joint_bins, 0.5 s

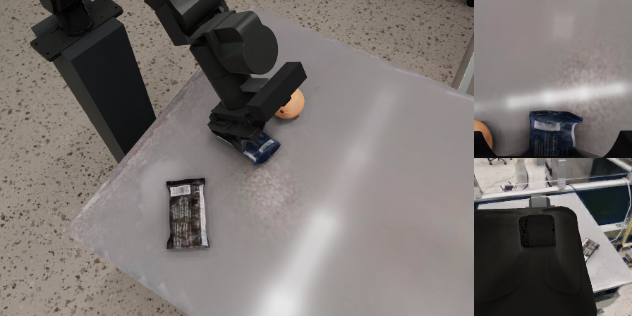R joints 2 114 76 -17 -1 0, 464 21 19, 58 4 -81, 5 -100 -1, 46. Camera 658 -235 556, -30 35 -89, 75 66 1

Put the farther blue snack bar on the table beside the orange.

128 124 127 125 127 129 254
